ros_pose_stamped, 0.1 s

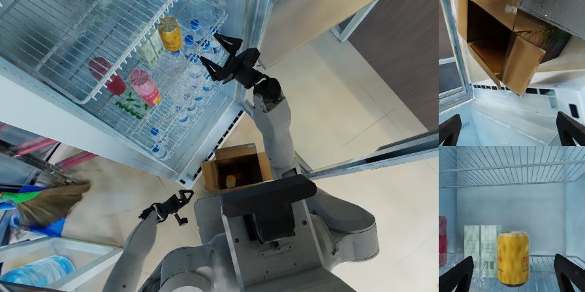R 564 10 1123, 59 67 45, 76 -65 -1, 75. L 208 235 530, 23 -70 -67, -22 64 -74, 89. Camera 169 86 1746, 19 -5 -98, -25 -97 0
right_pose: {position: {x: 0.5643, y: 0.0100, z: 1.1231}, orientation: {x: -0.480, y: -0.216, z: -0.773, w: 0.355}}
right_gripper: {position: 0.0755}
left_pose: {position: {x: 0.2076, y: 0.2347, z: 0.5299}, orientation: {x: -0.148, y: 0.903, z: -0.399, w: 0.061}}
left_gripper: {position: 0.0888}

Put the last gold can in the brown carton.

right_pose: {position: {x: 0.5660, y: 0.0100, z: 1.1298}, orientation: {x: -0.475, y: -0.220, z: -0.773, w: 0.358}}
left_pose: {position: {x: 0.2075, y: 0.2347, z: 0.5298}, orientation: {x: -0.148, y: 0.903, z: -0.399, w: 0.061}}
